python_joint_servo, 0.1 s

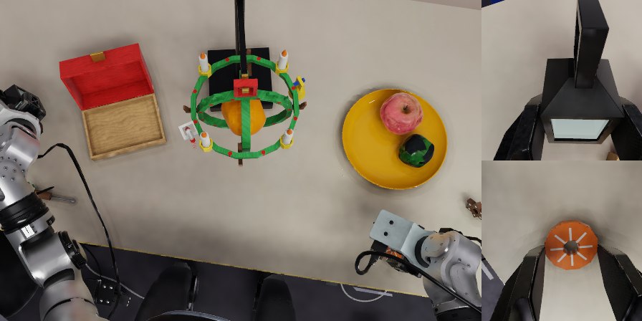R joints -29 -81 33 -4 13 31 64, 226 -277 15, 6 17 -98, 95 -32 0, 40. L joints -40 40 40 20 -55 60 43, 339 414 78, 58 48 -66, 78 -57 27, 42. Camera 136 -17 828, 23 5 -97, 19 -98 0
right.servo_j([-0.503, -1.420, 0.582, -0.075, 0.219, 0.535, 1.110])
right.gripper.move(0.040)
left.servo_j([-0.690, 0.692, 0.696, 0.342, -0.963, 1.052, 0.745])
left.gripper.move(0.042)

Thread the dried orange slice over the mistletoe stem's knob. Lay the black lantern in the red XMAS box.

right.servo_j([-0.497, -1.416, 0.582, -0.072, 0.222, 0.534, 1.105])
right.gripper.move(0.000)
left.servo_j([-0.835, 0.642, 0.850, 0.388, -1.056, 1.154, 1.034])
left.gripper.move(0.000)
